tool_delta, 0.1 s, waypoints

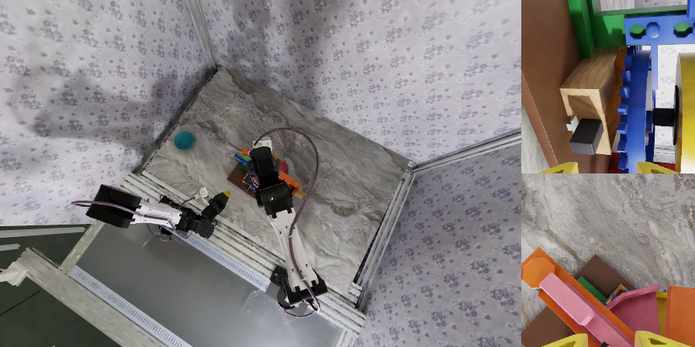R -3 675 211, -14 74 66, 99 7 14, 19. L -142 864 106, 62 24 75, 22 -97 13, 24. Camera 942, 0 97 23, 100 0 0

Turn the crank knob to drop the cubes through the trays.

R508536505491504502498 L500500500499500499499
